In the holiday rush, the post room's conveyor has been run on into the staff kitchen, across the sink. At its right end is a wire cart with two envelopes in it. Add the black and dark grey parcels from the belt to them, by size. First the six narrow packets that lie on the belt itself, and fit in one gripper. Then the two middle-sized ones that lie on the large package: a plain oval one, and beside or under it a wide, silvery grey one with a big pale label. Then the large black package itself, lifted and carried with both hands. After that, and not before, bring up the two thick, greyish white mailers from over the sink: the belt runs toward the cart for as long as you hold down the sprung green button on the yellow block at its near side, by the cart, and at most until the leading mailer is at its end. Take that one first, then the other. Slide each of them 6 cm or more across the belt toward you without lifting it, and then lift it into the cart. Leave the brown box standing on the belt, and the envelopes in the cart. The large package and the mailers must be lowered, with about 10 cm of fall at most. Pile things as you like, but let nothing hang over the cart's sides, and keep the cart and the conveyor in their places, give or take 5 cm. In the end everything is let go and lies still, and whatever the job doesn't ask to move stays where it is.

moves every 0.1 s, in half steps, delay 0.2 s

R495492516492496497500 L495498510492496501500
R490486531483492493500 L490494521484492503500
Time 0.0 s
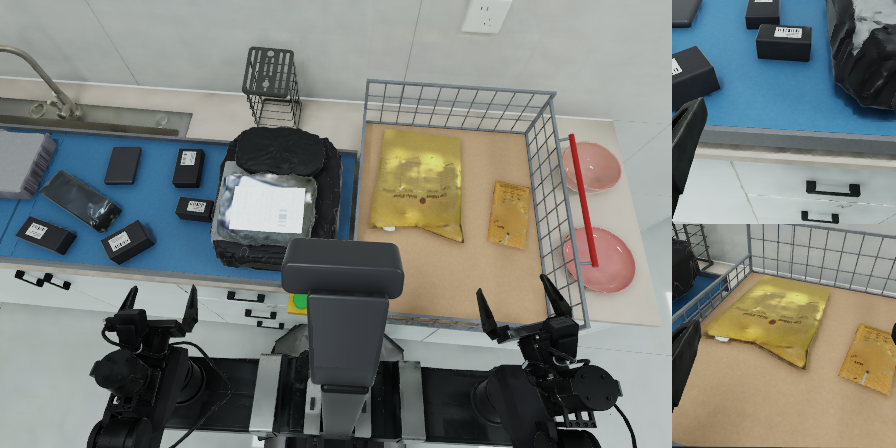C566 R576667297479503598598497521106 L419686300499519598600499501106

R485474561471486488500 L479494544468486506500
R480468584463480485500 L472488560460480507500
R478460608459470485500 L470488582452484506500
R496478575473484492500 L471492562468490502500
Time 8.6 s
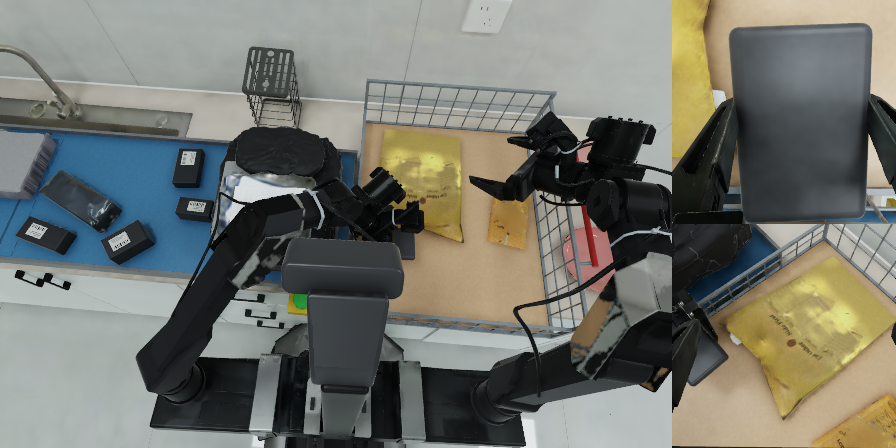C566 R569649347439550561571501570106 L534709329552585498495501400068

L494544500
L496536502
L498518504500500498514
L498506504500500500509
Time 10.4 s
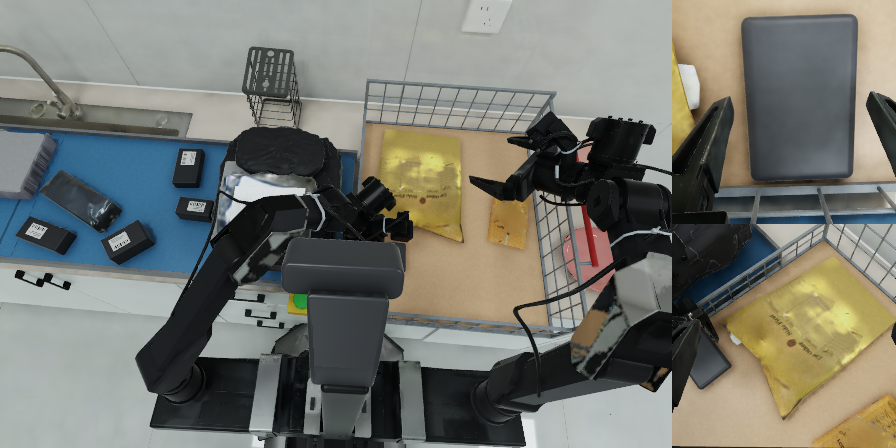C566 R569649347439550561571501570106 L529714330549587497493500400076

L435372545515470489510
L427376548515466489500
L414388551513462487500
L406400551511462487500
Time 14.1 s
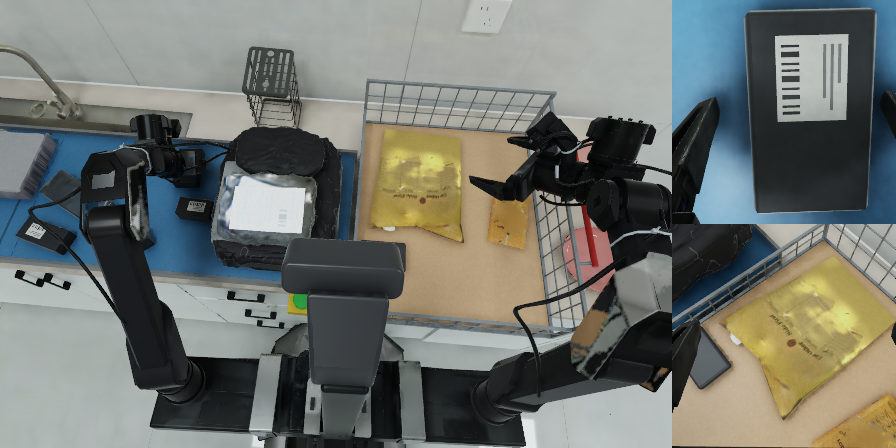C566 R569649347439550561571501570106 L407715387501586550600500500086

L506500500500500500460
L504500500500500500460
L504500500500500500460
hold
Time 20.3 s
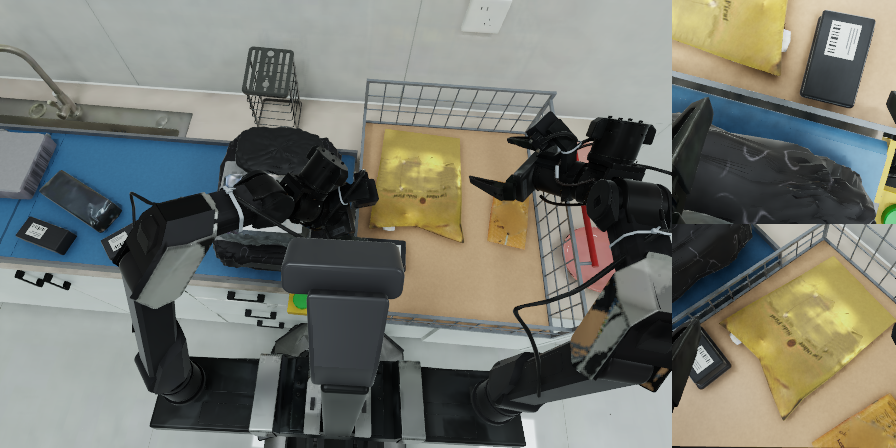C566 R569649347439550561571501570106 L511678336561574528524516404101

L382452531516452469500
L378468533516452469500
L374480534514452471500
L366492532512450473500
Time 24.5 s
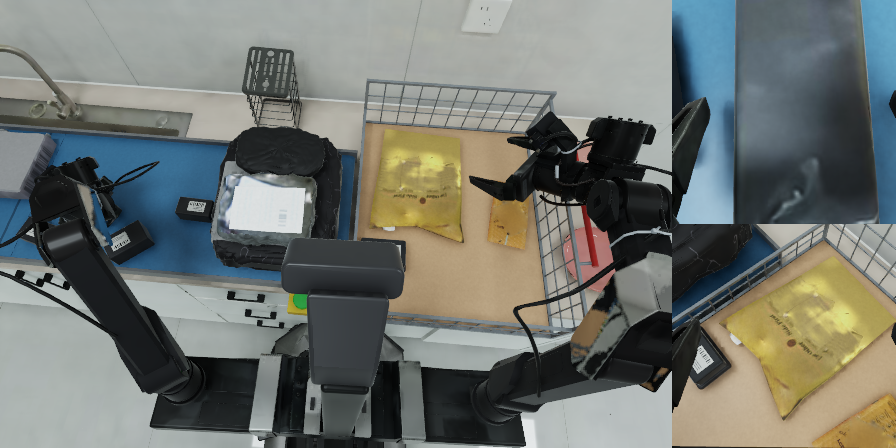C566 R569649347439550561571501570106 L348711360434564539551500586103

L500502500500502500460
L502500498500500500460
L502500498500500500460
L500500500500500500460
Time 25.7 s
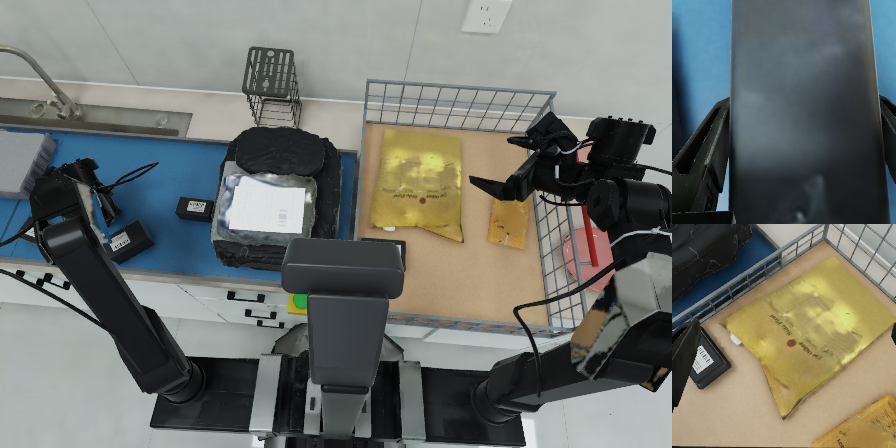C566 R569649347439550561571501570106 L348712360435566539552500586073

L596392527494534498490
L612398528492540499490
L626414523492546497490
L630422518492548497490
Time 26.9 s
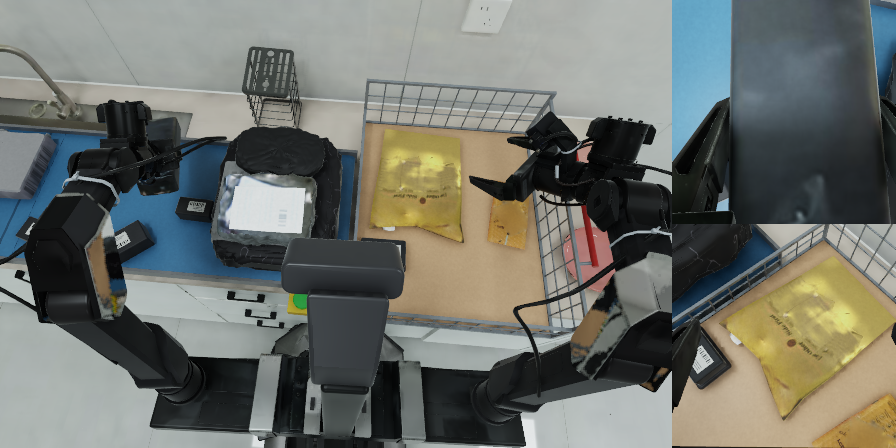C566 R569649347439550561571501570106 L414671366487577562599505516073

L646460491503554492490
L646466489503552492490
L647478483502550494490
L649484479500552494490
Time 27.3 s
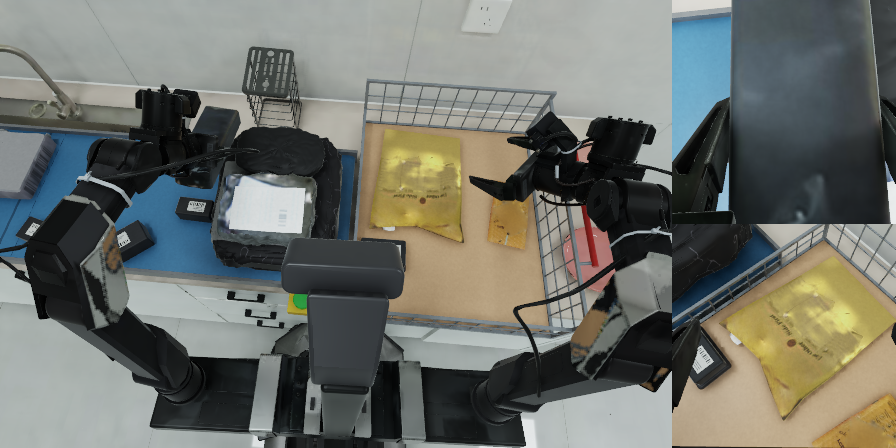C566 R569649347439550561571501570106 L442663364513576563598500480073

L648490473500550494490
L646494471502548494490
L646502465502548494490
L643508461502546496490
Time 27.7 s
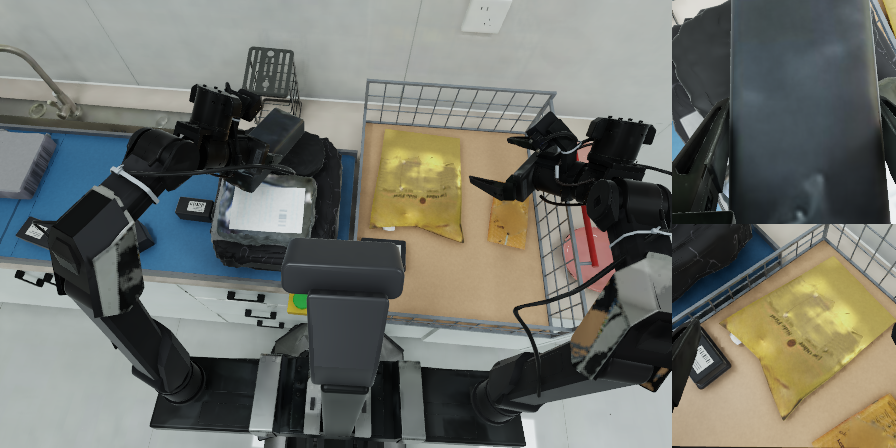C566 R569649347439550561571501570106 L470660360536575555586497448073

L643514457502546496490
L643518453502544496490
L641526449502542496490
L638530447502542496490
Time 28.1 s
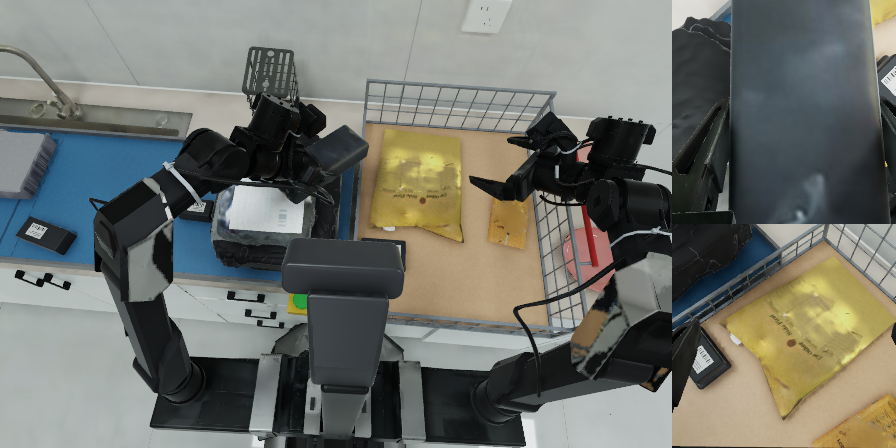C566 R569649347439550561571501570106 L500663351555574540563495422073

L634540446502542496490
L632546446504540496490
L626558444504538496490
L624564444504538494490
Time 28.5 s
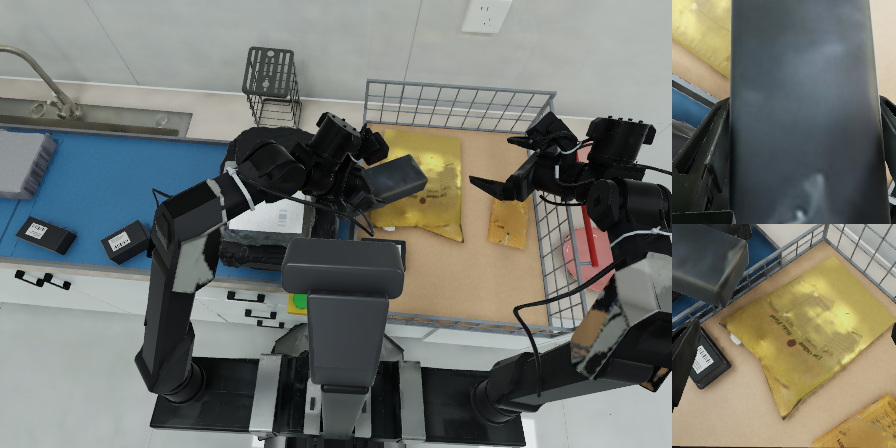C566 R569649347439550561571501570106 L523669343565572526541495409073

L616576449502538494490
L613586453504536494490
L599602460504532494490
L589612463504530494490
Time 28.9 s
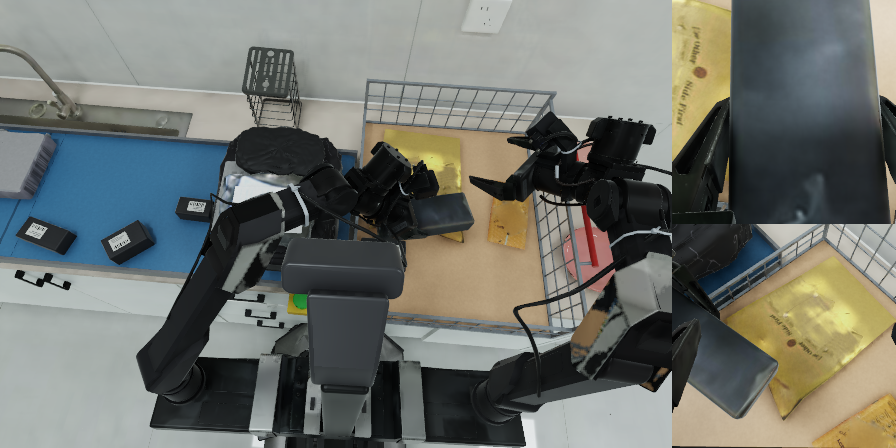C566 R569649347439550561571501570106 L546682333572569509516497401073

L566614473504522494490
L551610480502518494490
L529588486500512498490
L519570491500506500490
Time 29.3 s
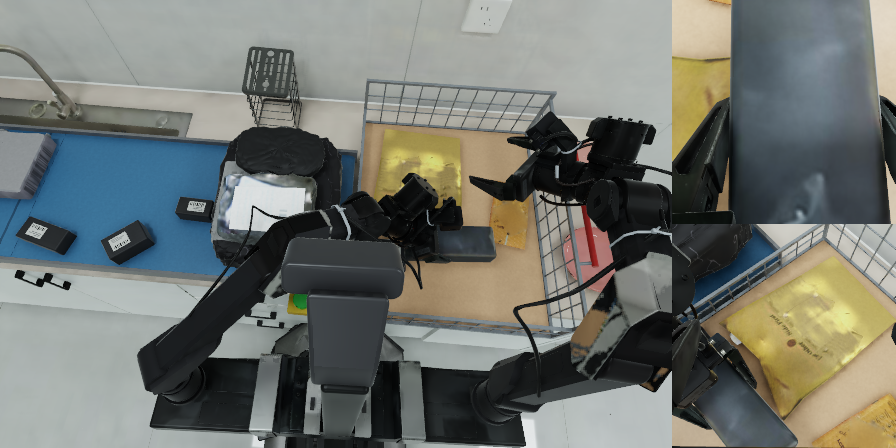C566 R569649347439550561571501570106 L562704327576565497497499400073

L512548495
L506540498
L502526498500502500514
L500514496500502500509
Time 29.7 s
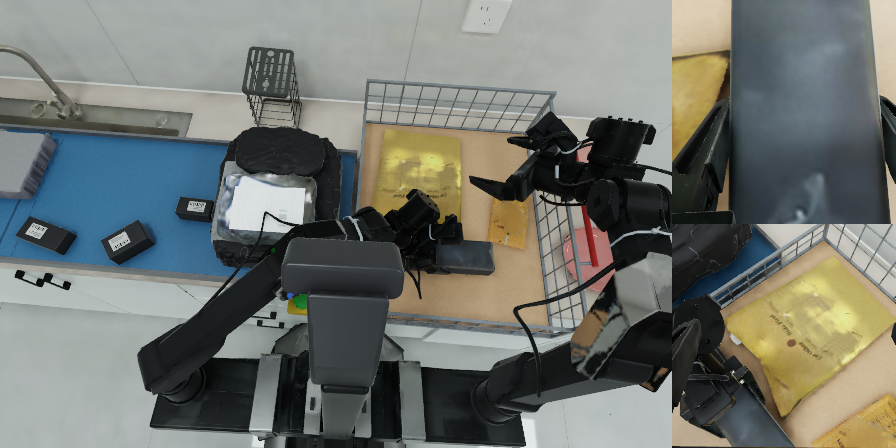C566 R569649347439550561571501570106 L566716326576564495493500400073

L500504498500502500507
hold
hold
hold
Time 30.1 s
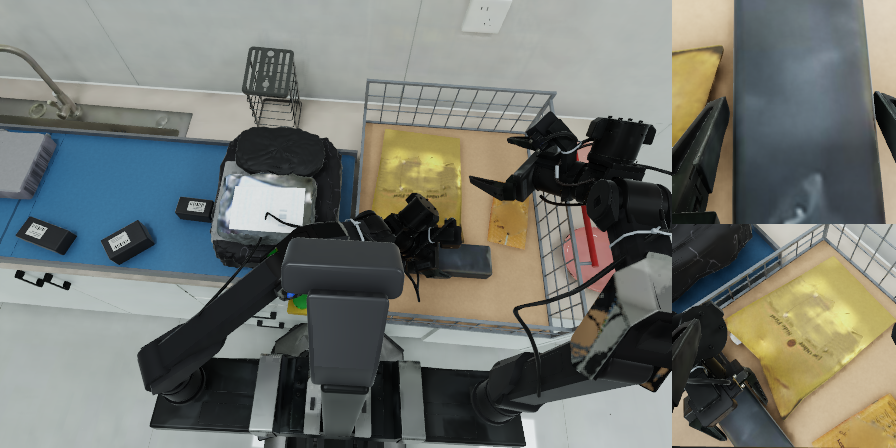C566 R569649347439550561571501570106 L566719325577564494492500400081

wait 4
L492476503
L482454505500498500500
L462420523498490500500
L445398536498484502500
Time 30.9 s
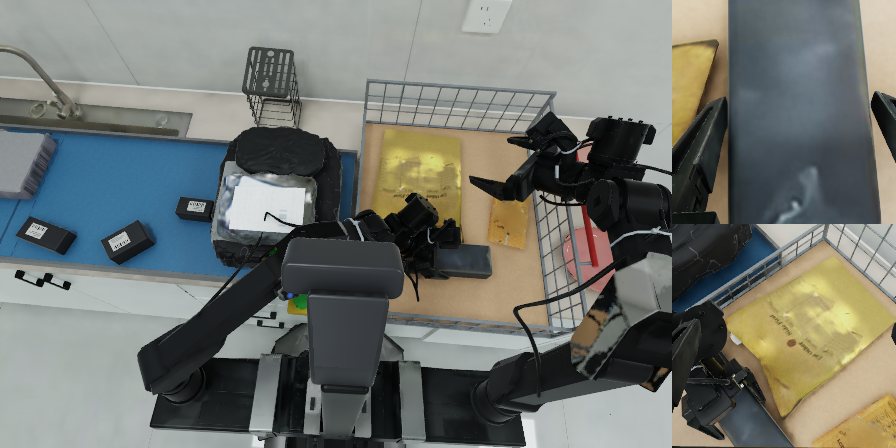C566 R569649347439550561571501570106 L565718325576565493492499400081

L424398556496474506500
L415404565495468508500
L403416568493464509500
L397422566493460509500
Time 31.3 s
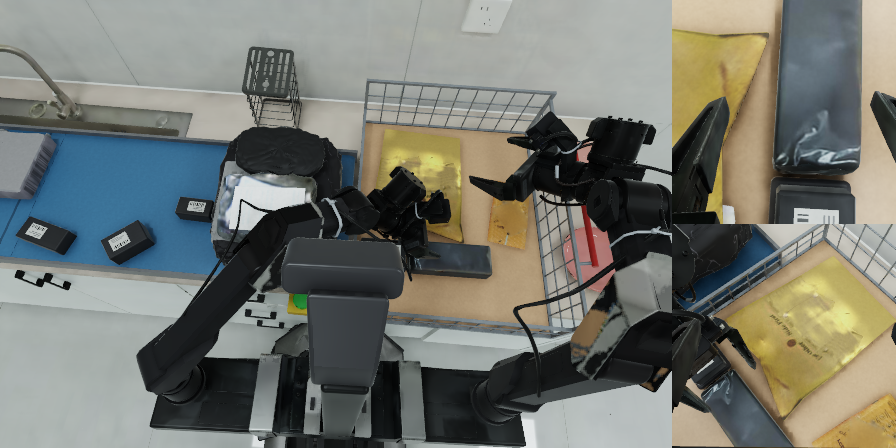C566 R569649347439550561571501570106 L554699333575567501504497400081

L391428564495458508500
L388432563494458506500
L382442559494456504500
L378446557494456504500
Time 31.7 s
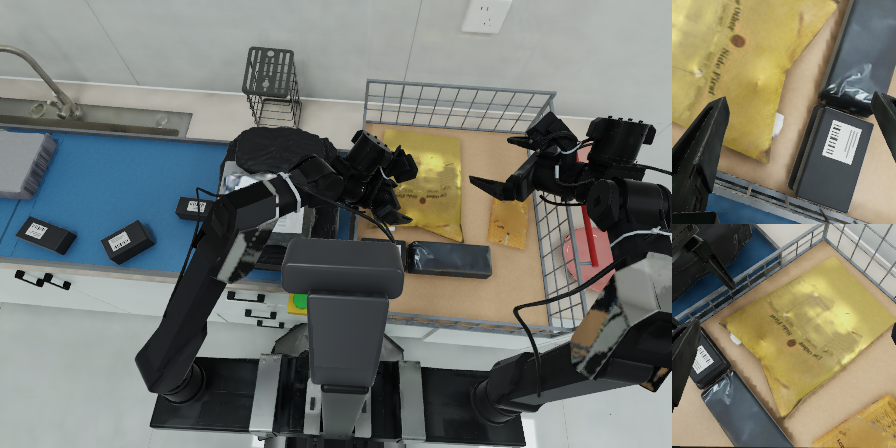C566 R569649347439550561571501570106 L533684346568571518532493406081

L371452550496454504500
L371456550498452502500
L367464542498452498500
L365472540498450498500
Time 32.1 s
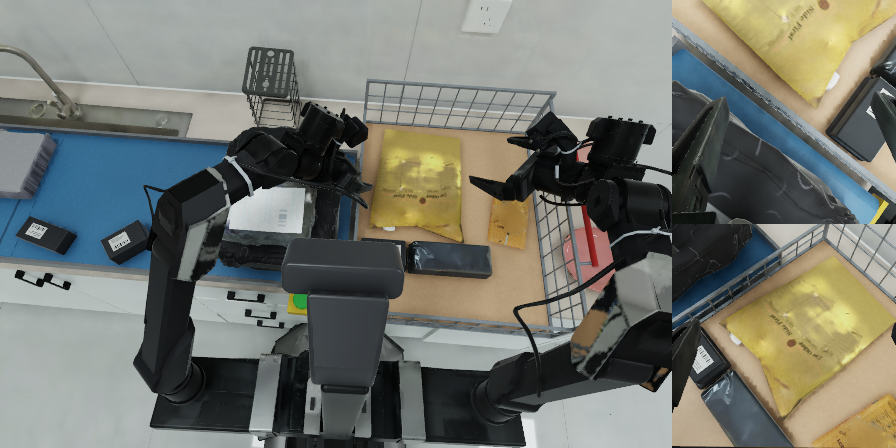C566 R569649347439550561571501570106 L509674358558574536560491421081

L358482535500448498500
L360486531502450498500
L355496519502450498500
L355502513502448498500
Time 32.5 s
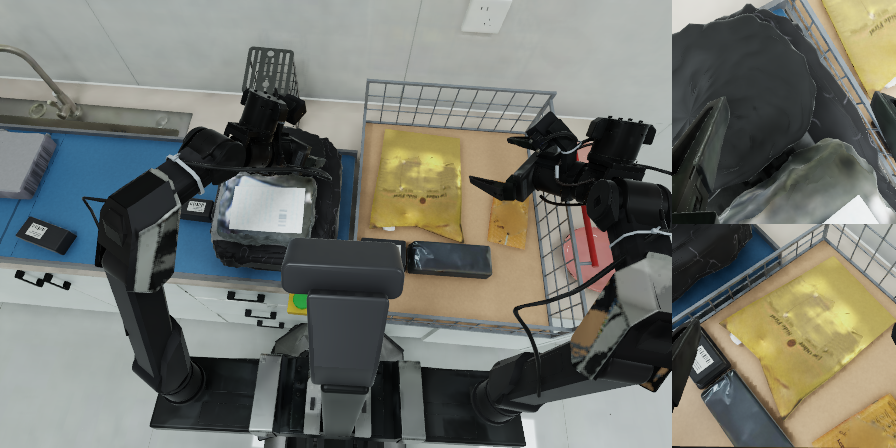C566 R569649347439550561571501570106 L483668366543573553584489446081

L354510503502450500500
L355514497502452502500
L355522487502452502500
L356526481500452504500
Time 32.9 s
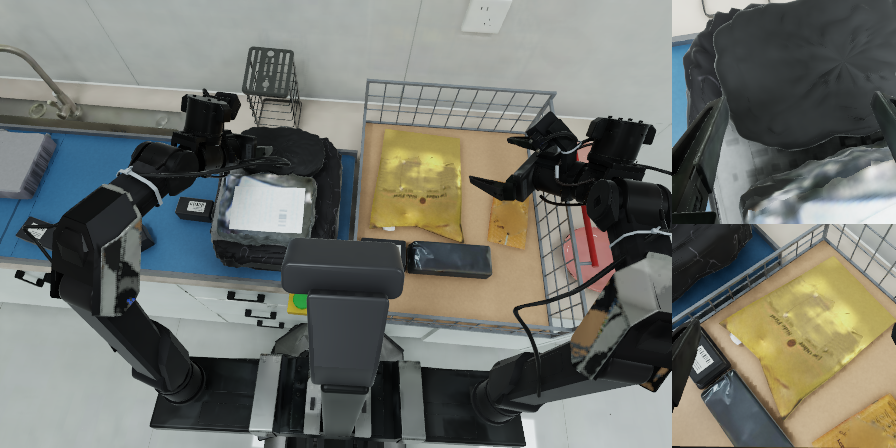C566 R569649347439550561571501570106 L454668369524571566597488478081

L357532471498450506500
L359532467498450506500
L363536460498452506500
L362536458499452508500
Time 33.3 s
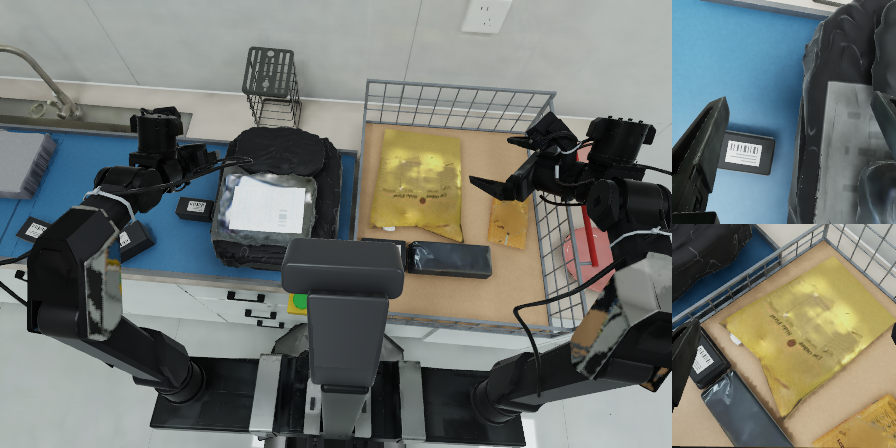C566 R569649347439550561571501570106 L426673365499571570599491511081

L364538454499450508500
L364538452499448508500
L366540452501448508500
L366540452501448508500
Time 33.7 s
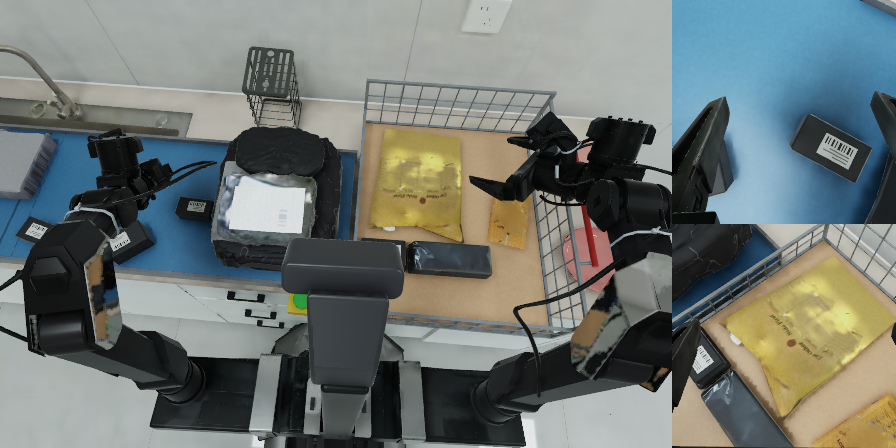C566 R569649347439550561571501570106 L399679358472570565590496543081

L366542450501446510500
L366544448503446510500
L370548446505448508500
L371550444505450508500
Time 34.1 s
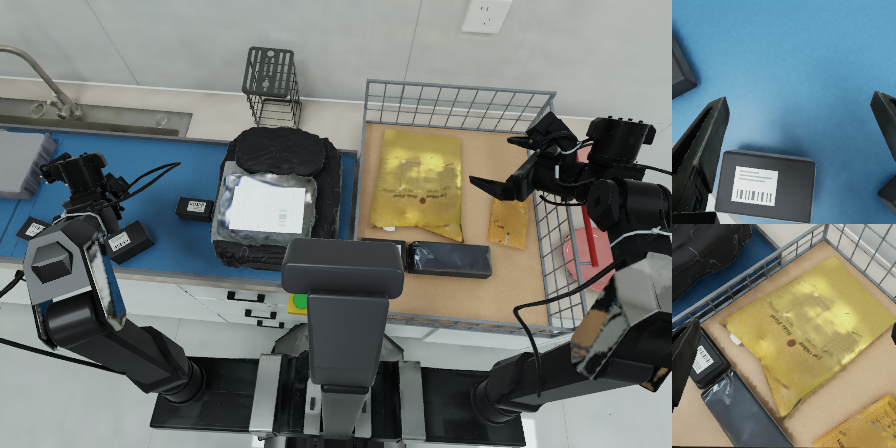C566 R569649347439550561571501570106 L372685349446566552569500572081

L384552449503456508500
L394554456502462506500
L427542469502474504500
L454532477500484502500
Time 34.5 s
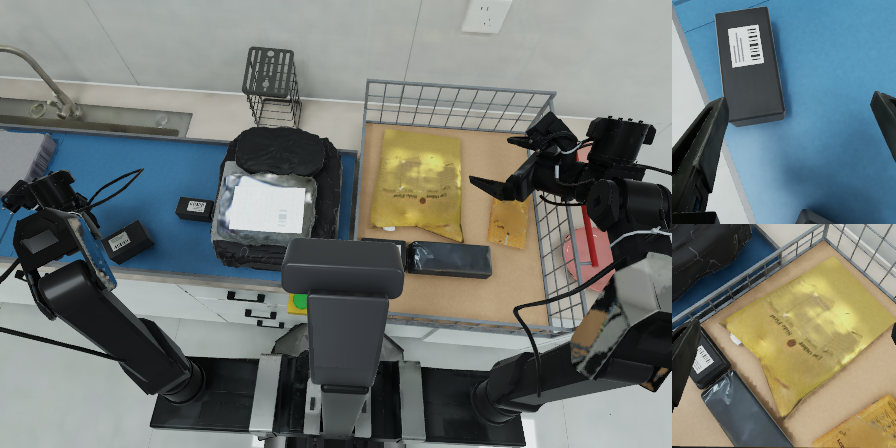C566 R569649347439550561571501570106 L348693340428560535543499590081

L481514489500494502500
L494506494
L500504496
L500504496
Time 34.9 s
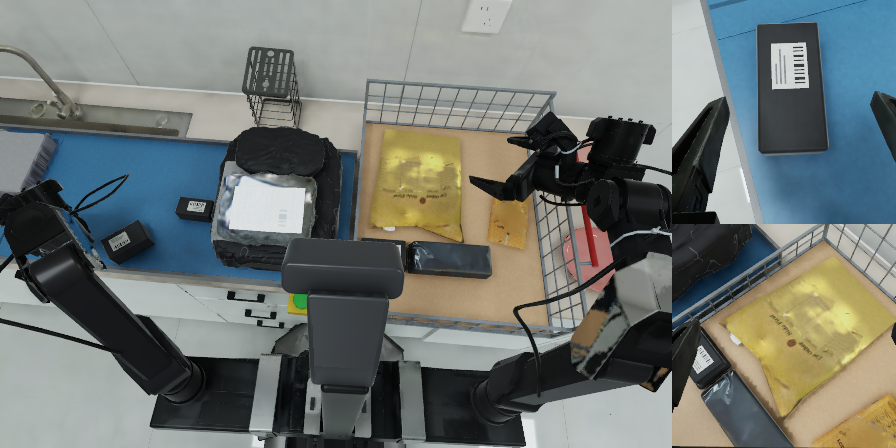C566 R569649347439550561571501570106 L340698337424558529535499594081

L500504498
L502504498
L502504498
hold
hold
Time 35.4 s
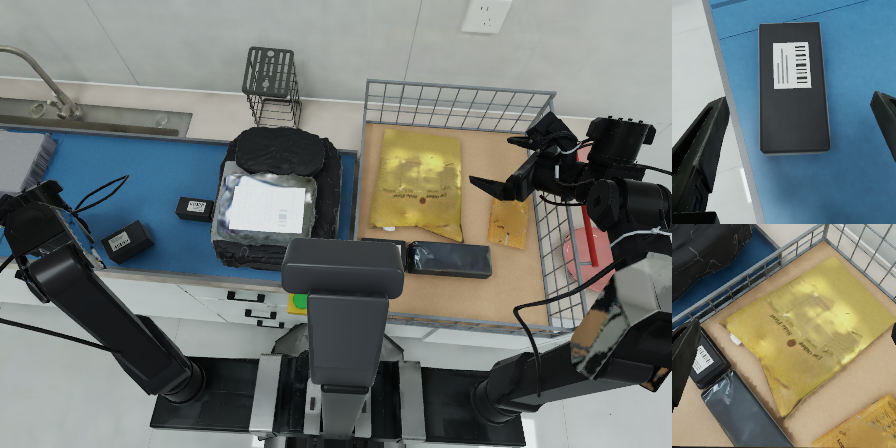C566 R569649347439550561571501570106 L340698336423558528534499594081

hold
L492512503
L484522505
L473542508
L465552509
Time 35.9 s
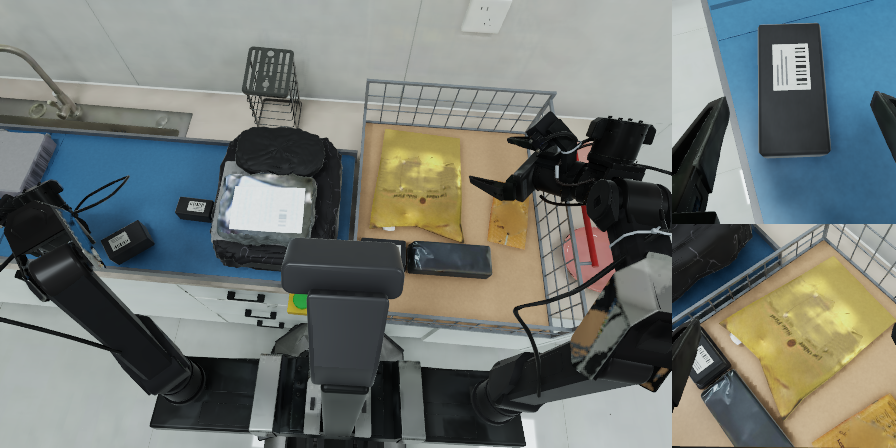C566 R569649347439550561571501570106 L339699337423557528534499594081

L463558509
L465554511
L473536508
L481520509
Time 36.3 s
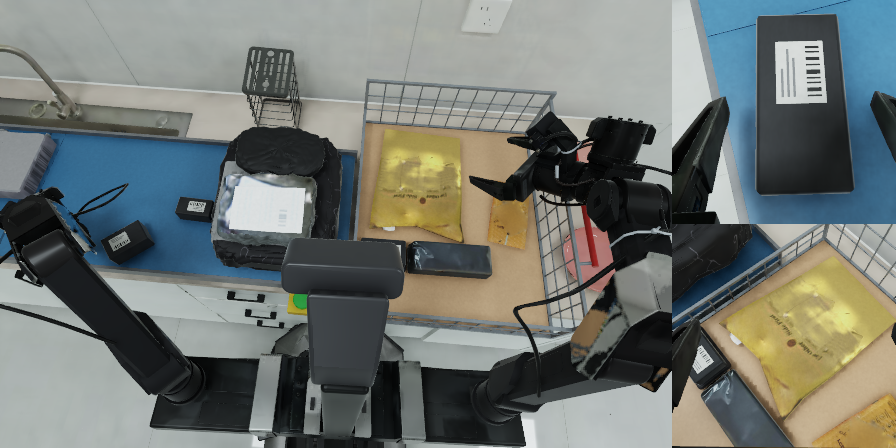C566 R569649347439550561571501570106 L333710338423558527533499594081

L488506507502500500460
L494498506502500500460
L496496502502500500460
L496496502500500500460
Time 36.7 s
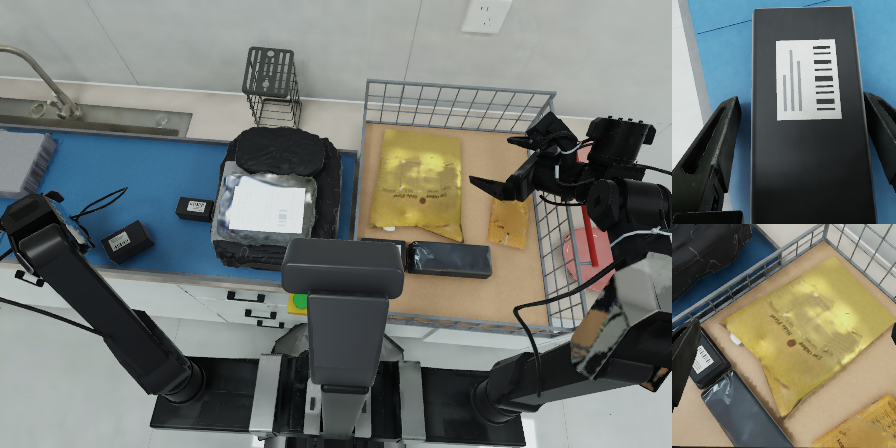C566 R569649347439550561571501570106 L330714339424559527533500594061

L496496502500500500460
L496496502502500502460
L498496502
hold
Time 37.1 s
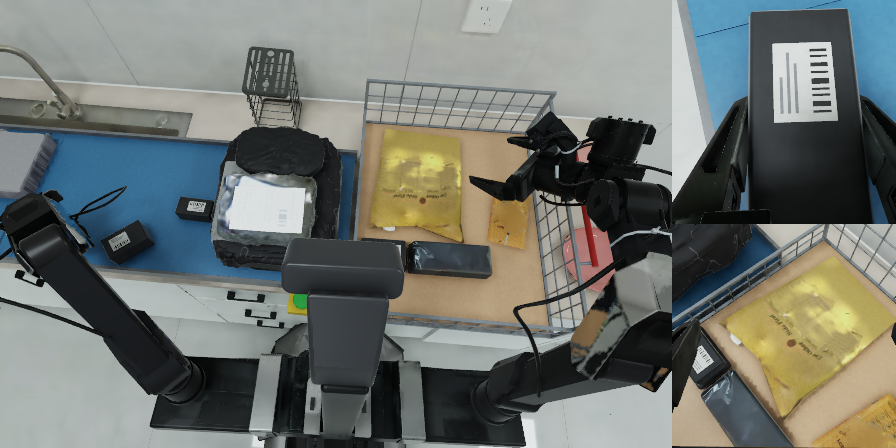C566 R569649347439550561571501570106 L330714339424559527533500594054

hold
hold
L508478503500504498490
L517456509500506498490
L546426527504518498490
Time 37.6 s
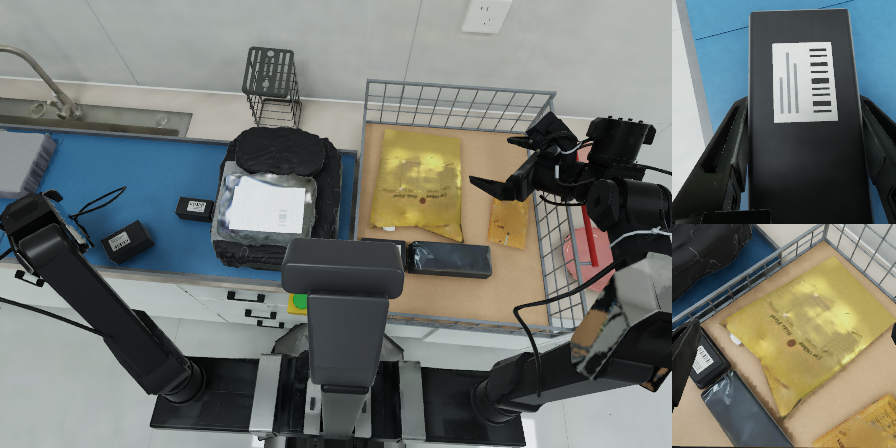C566 R569649347439550561571501570106 L330714339424559527533499594054

L572410547508530495490
L603418560510540493490
L617430565510544493490
L629446562509548491490
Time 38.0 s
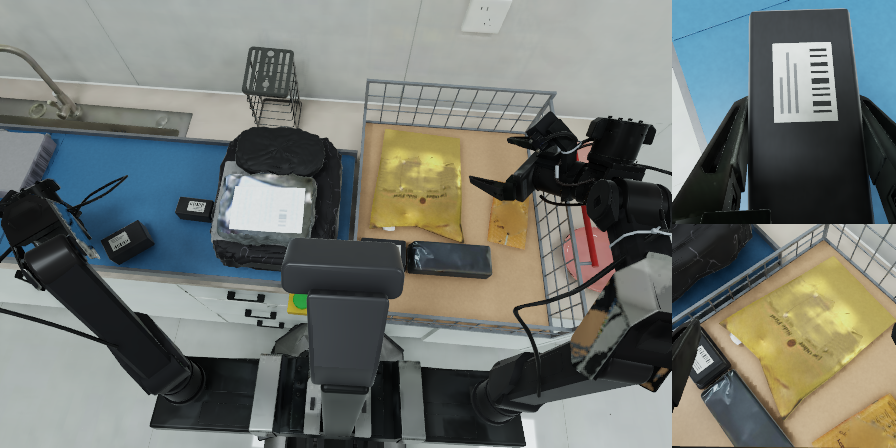C566 R569649347439550561571501570106 L340702344432562538546496589054

L631452558507550491490
L631454556508550493490
L633456556508550495490
L633456558510552495490
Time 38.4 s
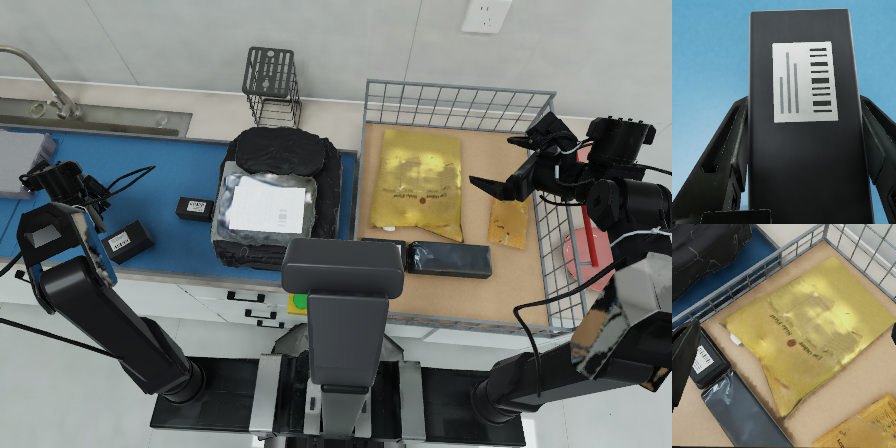C566 R569649347439550561571501570106 L365692356452563561572488569054

L633452560512552497490
L633450558510550499490
L635450558510550499490
L635452558510548501490
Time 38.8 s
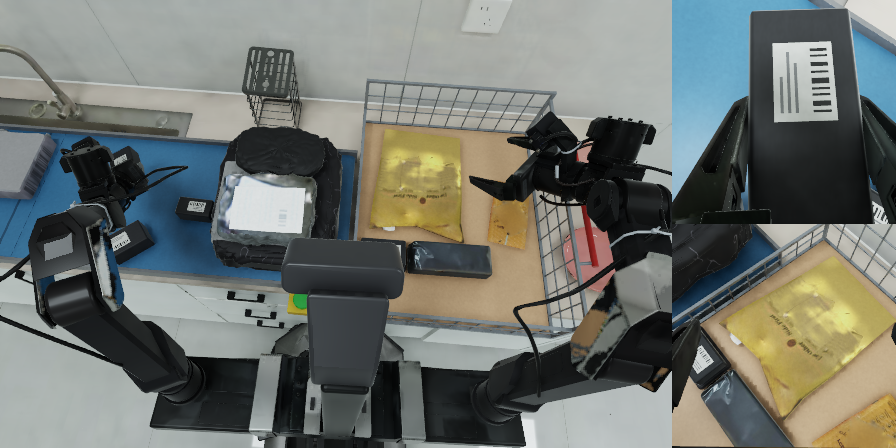C566 R569649347439550561571501570106 L390685367479562576590482540054

L634454554510546501490
L640460550508546503490
L642466543506544506490
L645470535506542506490
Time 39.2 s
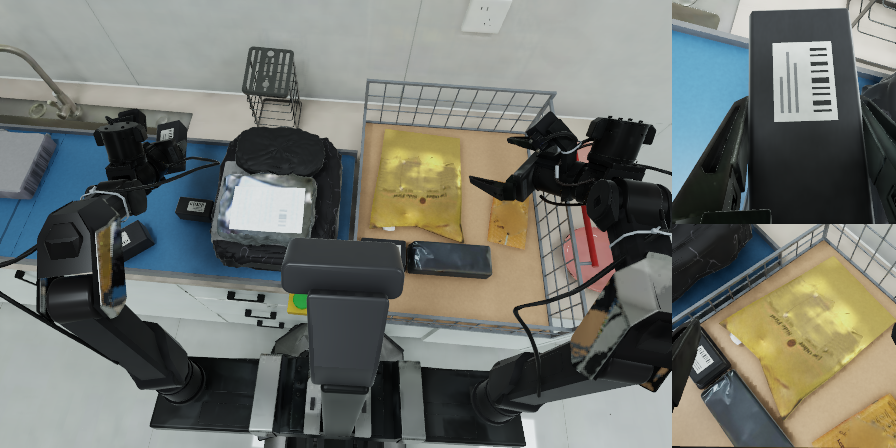C566 R569649347439550561571501570106 L416677377504557582598482508054

L647472529506540506490
L650476517505538510490
L651480507505536510490
L652486494505536510490
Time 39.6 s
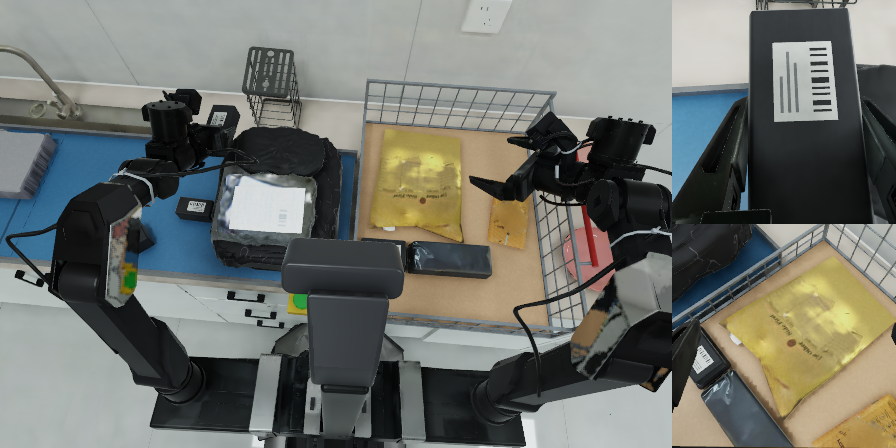C566 R569649347439550561571501570106 L443672384524555580597487480054

L651492484505536512490
L650496473503536514490
L648498465503534514490
L645502455503534512490
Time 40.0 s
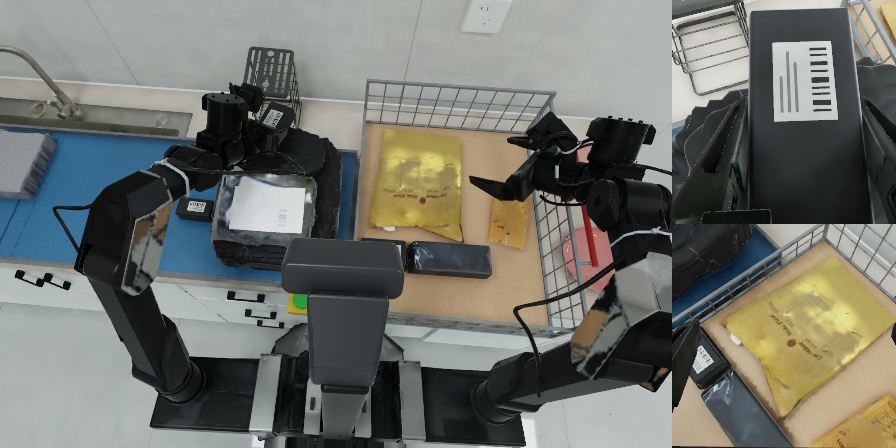C566 R569649347439550561571501570106 L472671382537557573590496457054

L642506447503534512490
L638512437503534512490
L635514432503534510490
L633518426503536508490
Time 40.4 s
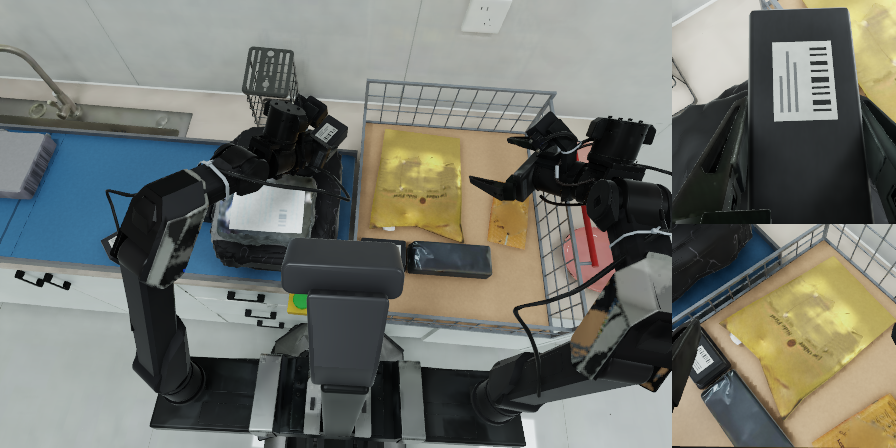C566 R569649347439550561571501570106 L498673374547560565578506438054

L628518422503536508490
L622524417502534506490
L620526413502536504490
L615534409500536502490
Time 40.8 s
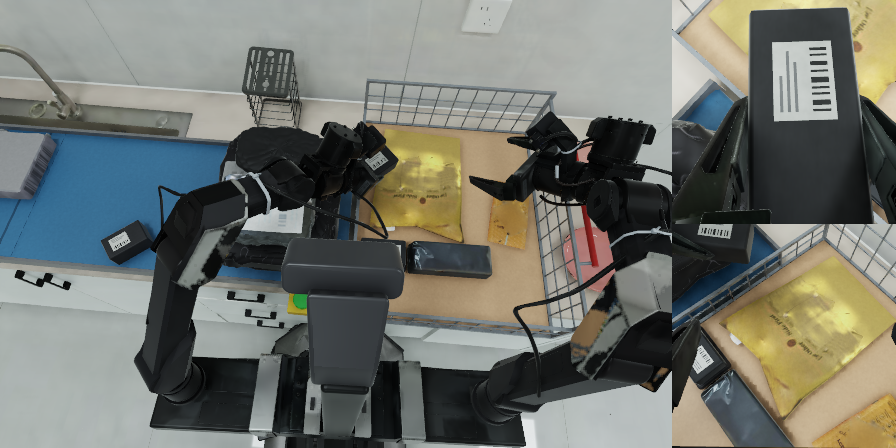C566 R569649347439550561571501570106 L526678357558563551558511419054

L613536405498536498490
L607542400496538498490
L603544400496538496490
L597548398496536494490
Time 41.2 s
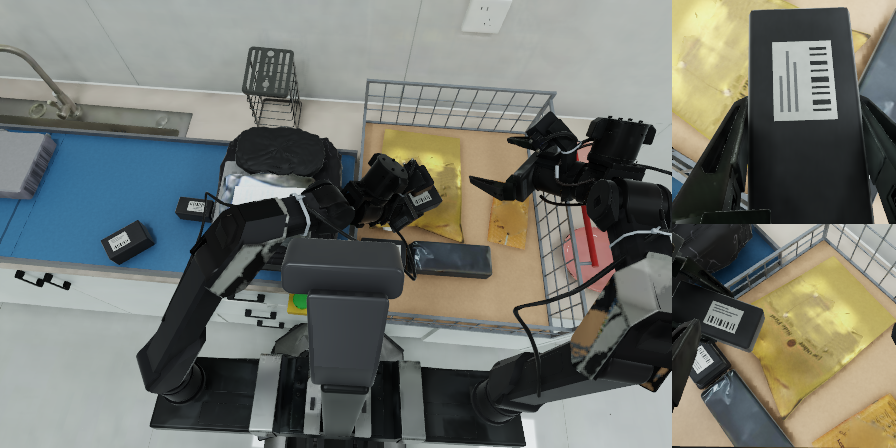C566 R569649347439550561571501570106 L544685342567564537539511409054

L592552397493536492490
L584564393493536492490
L578572398493534492490
L563580409492530495490
